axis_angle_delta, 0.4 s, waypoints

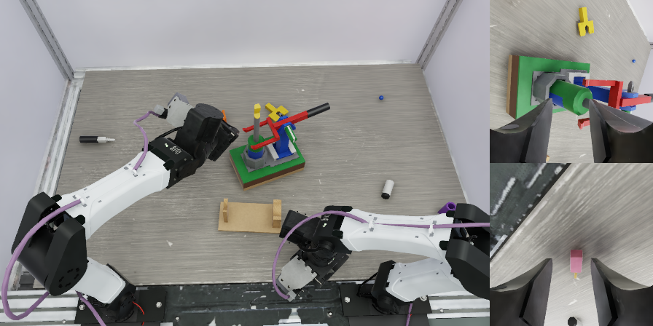R 102 -178 22, 0 -1 -100, 75 66 -1, 39. L 353 51 187, 79 -20 -57, 33 -65 68, 36. Camera -182 16 959, 51 -1 -86, -3 -100 -1

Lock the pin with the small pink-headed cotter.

right position: 0.4 0.1 -0.7; rotation: 0.99 -0.12 0.04 0.6; gripper: 3.9
